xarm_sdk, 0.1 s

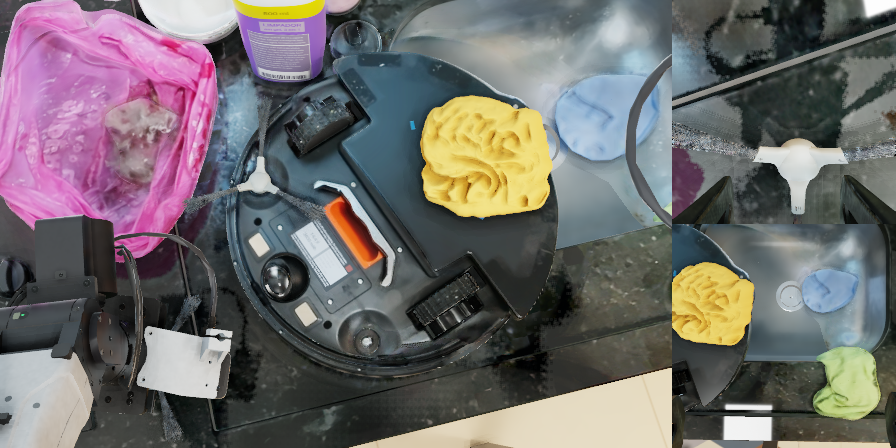R 279 -288 303, 45 3 -89, 3 -100 -1, 98. L 259 215 31, 3 -3 -100, -95 32 -4, 53. Camera 163 40 790, 23 -6 -97, -23 -97 0
right.set_servo_cartesian([279.1, -287.9, 303.1, -179.1, -27.0, 1.3])
right.set_gripper_position(848)
left.set_servo_cartesian([258.6, 215.5, 31.0, -177.7, -1.1, -108.8])
left.set_gripper_position(461)

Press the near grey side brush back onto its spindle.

right.set_servo_cartesian([279.1, -287.8, 303.3, -179.2, -27.1, 1.3])
right.set_gripper_position(850)
left.set_servo_cartesian([253.2, 217.5, 17.4, -181.1, -0.3, -108.3])
left.set_gripper_position(471)
